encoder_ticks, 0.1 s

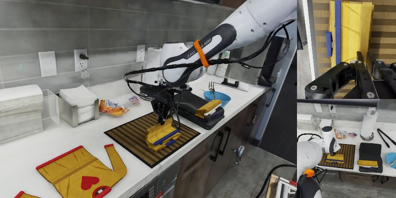R joints -4 14 0 -123 -1 138 91, 567 -45 90, 0 0 -100, 100 -9 0, 13. Camera 181 638 538, 52 -75 -41, -79 -60 11
1999,2202,2045,648,2042,3619,3078,13

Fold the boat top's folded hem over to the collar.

2001,2116,2044,504,2040,3673,3082,0
